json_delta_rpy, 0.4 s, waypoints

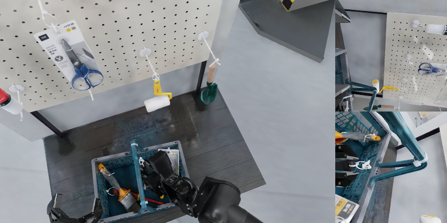R 467 -36 135, 70 41 -59, 37 -91 -20, 23. L 450 153 222, 89 -44 4, -45 -89 10, 107. Camera 278 -50 959, 39 -15 -91, -36 -93 0

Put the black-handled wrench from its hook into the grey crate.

{"right": {"position": {"x": 0.2, "y": 2.2, "z": 1.2}, "rotation": {"roll": 0.2, "pitch": -0.1, "yaw": 0.1}, "grip": 0.00}}
